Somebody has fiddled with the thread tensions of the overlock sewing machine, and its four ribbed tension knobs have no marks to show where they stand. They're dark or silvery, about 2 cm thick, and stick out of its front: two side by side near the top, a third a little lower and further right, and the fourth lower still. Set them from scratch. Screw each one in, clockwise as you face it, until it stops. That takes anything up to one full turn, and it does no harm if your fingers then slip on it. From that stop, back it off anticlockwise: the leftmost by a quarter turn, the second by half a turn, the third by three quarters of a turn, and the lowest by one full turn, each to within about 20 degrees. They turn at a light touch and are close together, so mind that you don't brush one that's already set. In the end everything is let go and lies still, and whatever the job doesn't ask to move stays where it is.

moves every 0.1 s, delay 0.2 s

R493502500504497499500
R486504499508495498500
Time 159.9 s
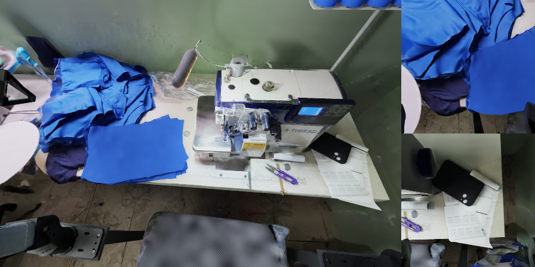C560 R615569296503591542599502489098 L392567316502589545600501493098

R474504497514491496491
R465501494518488495491
R462502491519488494489
R462506492519489493493
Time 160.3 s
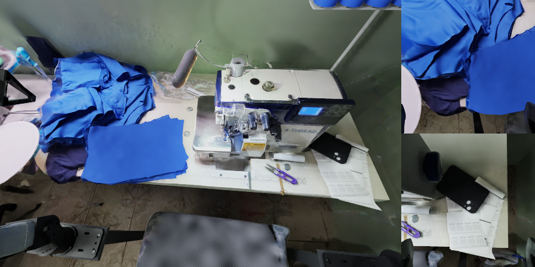C560 R612573297502588548600501494094 L392567316502589545600501493098

R463508492518491492490
R465509492517493492493
R468509493518495491490
R470509495518496490493
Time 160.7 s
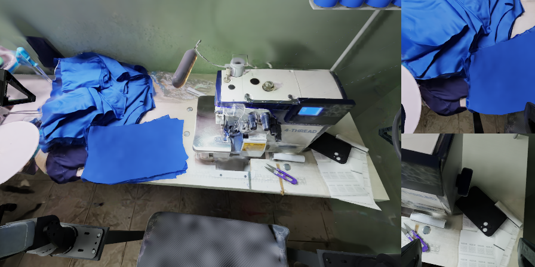C560 R594575296496572569598491515079 L392567316502589545600501493098

R485505496512501493500
R487504498513503492493
R480503499517501491493
R485503498513502493500
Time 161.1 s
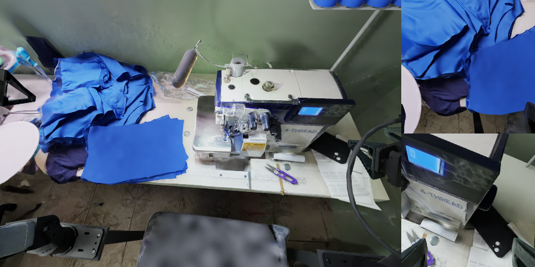C560 R581580294493560579595479525069 L392567316502589545600501493098

R487503498514503491492
R481501500517502491492
R484502499514502492500
R485504500514503489492
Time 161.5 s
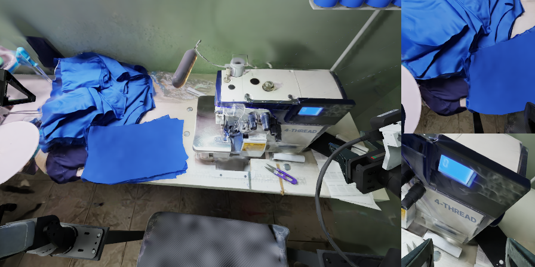C560 R571582294491548587591468527059 L392567316502589545600501493098

R479504501516502488492
R482507500512502487500
R482509499512502485492
R477507500514502485492
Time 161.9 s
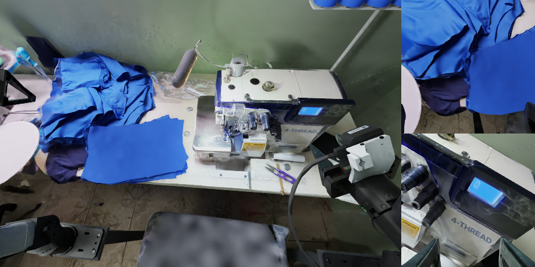C560 R560584293489534593587458525050 L392567316502589545600501493098

R480505500513501486500
R480510500512502482495
R475509501513502481500
R477511500511502481500
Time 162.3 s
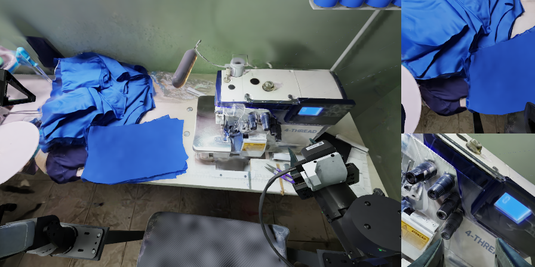C560 R551587293490523597582448522043 L392567316502589545600501493098

R479513500509502479500
R480510501508502481500
R480509501507502482500
R483508501506502483500
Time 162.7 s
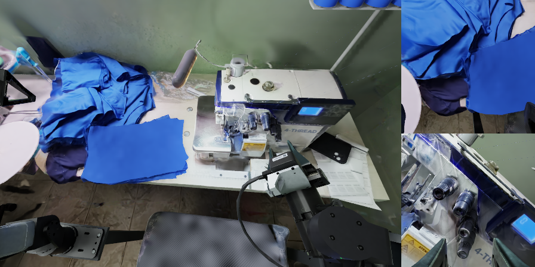C560 R540590294491510599575435514038 L392567316502589545600501493098

R489503500504502488500
R490500501503501490500
R489496501503501494500
R487495502503501495500
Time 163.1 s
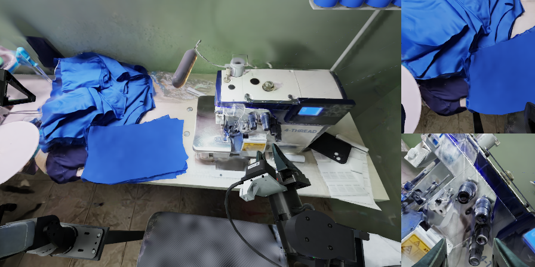C560 R535594295492506599564424510038 L392567316502589545600501493098

R486494501503501496500
R487492501503501498500
R487493501503501498500
R487493502503501498500
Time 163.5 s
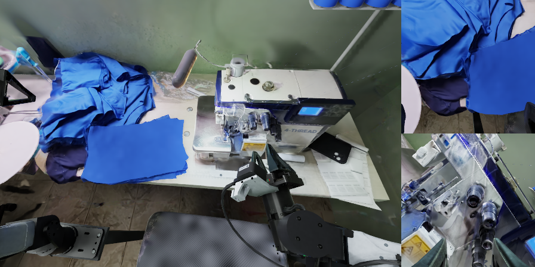C560 R532596295492505600559420509038 L392567316502589545600501493098

R489493501
R492492500504500479500
R494491500505500461500
R494492500506500444500
